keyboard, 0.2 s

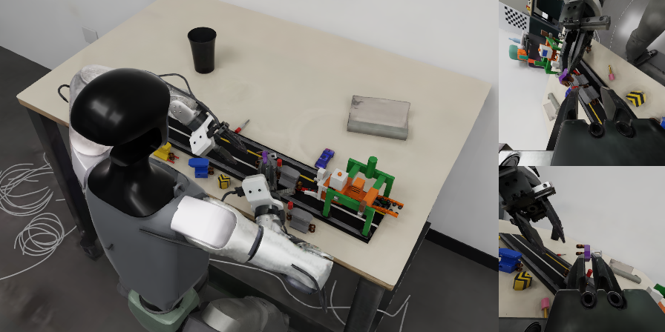R 35 810 754, -1 -24 97, 93 -37 -9, 8. L -26 809 783, 73 62 -28, -67 73 -15, 32. Camera 923, 0 73 68, 100 0 0

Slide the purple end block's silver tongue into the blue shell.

R> x8 L> d3 r1 w2 k7 q4
